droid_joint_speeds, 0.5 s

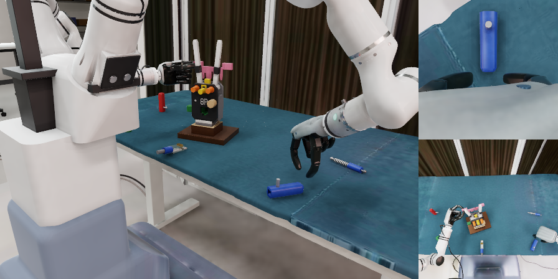R joints 37 -76 -29 -41 -111 83 23, 320 -366 55, -21 14 -97, 54 84 0, 37, tips -11 95 124, -26 124 149, -24 69 86, -40 74 73, -55 78 62. L joints -37 -97 -17 -79 68 67 -56, 483 124 233, 28 -92 26, 96 29 0, 11, tips -13 98 113, 3 113 148, 10 72 83, 28 75 80, 45 79 71. Camera -314 -648 377, 70 63 -35, 67 -74 0

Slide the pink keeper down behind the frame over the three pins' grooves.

[0.00, 0.00, 0.00, 0.00, 0.00, 0.00, 0.00, 0.59, 0.000, 0.000, 0.000, 0.000, 0.000, 0.000, 0.000, 0.000, 0.000, 0.000, 0.000, 0.000, 0.000, 0.000, 0.000, 0.03, -0.09, 0.01, 0.04, 0.01, 0.05, 0.04, 1.00, 0.000, 0.000, 0.000, 0.000, 0.000, 0.000, 0.000, 0.000, 0.000, 0.000, 0.000, 0.000, 0.000, 0.000, 0.000]
